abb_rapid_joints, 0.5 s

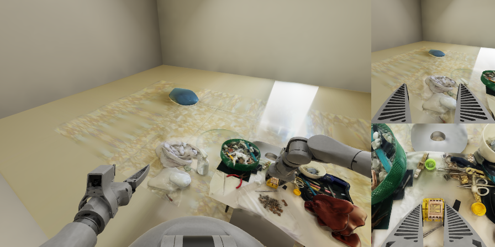R joints -9 -64 -63 -84 125 -31 -52, 532 -424 27, 28 -14 -95, -46 -89 0, 51. L joints 107 0 -5 -162 -3 36 -3, 408 242 289, 93 -2 -36, -2 -100 0, 119. Base. Camera 38 26 736, 83 2 -56, 1 -100 -2
T_ROB_R: MoveAbsJ [-8.7,-64.3,-63.2,-84.0,124.7,-31.2,-51.7], vmax, fine, tool0;
T_ROB_R: g_MoveTo 51.3;
T_ROB_L: MoveAbsJ [106.8,-0.1,-5.0,-162.2,-3.4,36.4,-3.1], vmax, fine, tool0;
T_ROB_L: g_MoveTo 118.9;
Set_base [0.0,0.0,0.0];

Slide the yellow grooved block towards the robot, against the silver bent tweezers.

T_ROB_R: MoveAbsJ [-10.1,-66.0,-63.1,-87.7,125.4,-29.3,-52.4], vmax, fine, tool0;
T_ROB_R: g_MoveTo 49.6;
